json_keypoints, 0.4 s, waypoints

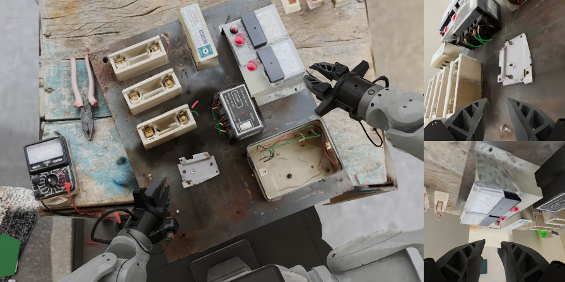R 389 -325 189, 74 35 -57, -40 92 4, 20. L 285 58 85, 58 -57 -58, -71 0 -71, 20. Camera 148 -3 1218, 17 -7 -98, -36 -93 0
{"right": {"points": [299.7, -366.5, 257.6, 397.1, -343.1, 188.5, 381.0, -306.1, 190.1]}, "left": {"points": [215.3, 125.8, 154.4, 271.2, 57.8, 70.5, 299.5, 57.8, 98.9]}}

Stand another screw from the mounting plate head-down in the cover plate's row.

{"right": {"points": [299.7, -366.6, 257.6, 397.1, -343.0, 188.4, 380.8, -306.0, 190.0]}, "left": {"points": [201.3, 137.4, 142.9, 269.0, 70.4, 67.2, 296.9, 97.0, 79.5]}}
